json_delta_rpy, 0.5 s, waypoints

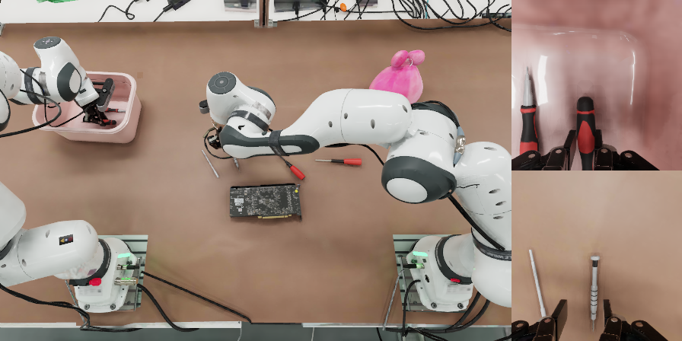R 376 133 79, -4 4 -100, 38 -92 -5, 39. L 500 620 35, -17 1 -99, -98 8 17, 20. Camera -44 38 1051, 32 1 -95, 0 -100 -1

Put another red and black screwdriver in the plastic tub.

{"right": {"position": {"x": 4.6, "y": 0.3, "z": -9.5}, "rotation": {"roll": -2.3, "pitch": -2.6, "yaw": -1.0}}, "left": {"position": {"x": -2.0, "y": 2.5, "z": 0.1}, "rotation": {"roll": 0.0, "pitch": 0.2, "yaw": 0.1}, "grip": 0.00}}
